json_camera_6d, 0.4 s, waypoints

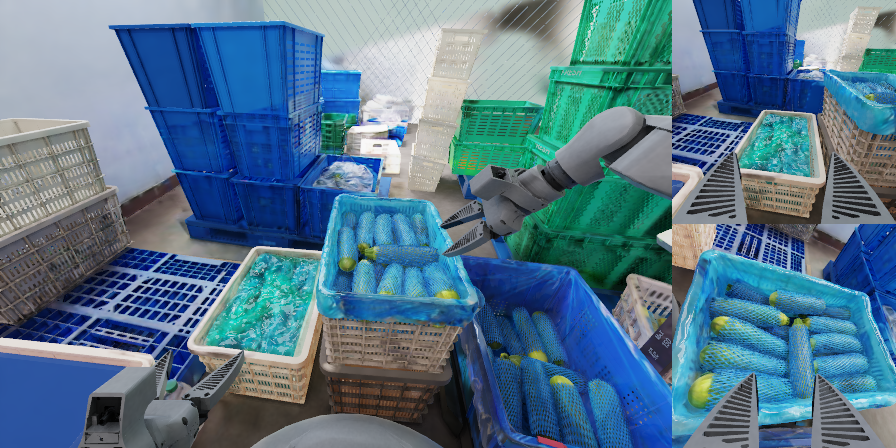R 271 35 654, -45 48 76, 17 -78 60, 72. L -235 240 486, 1 -15 99, 100 -1 -1, 118. Base. Camera 995, 0 -86 -51
{"right": {"position": [0.271, 0.035, 0.654], "rotation": [-0.879, -0.392, -0.269, 0.168, -0.785, 0.596], "gripper": 0.072}, "left": {"position": [-0.235, 0.240, 0.486], "rotation": [-0.008, -0.989, -0.146, 1.000, -0.007, -0.009], "gripper": 0.118}, "base": [0.000, 0.000, 0.000]}

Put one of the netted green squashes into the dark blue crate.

{"right": {"position": [0.270, 0.035, 0.654], "rotation": [-0.878, -0.395, -0.270, 0.169, -0.785, 0.596], "gripper": 0.072}, "left": {"position": [-0.235, 0.240, 0.486], "rotation": [-0.008, -0.989, -0.146, 1.000, -0.007, -0.009], "gripper": 0.118}, "base": [0.020, 0.004, 0.004]}
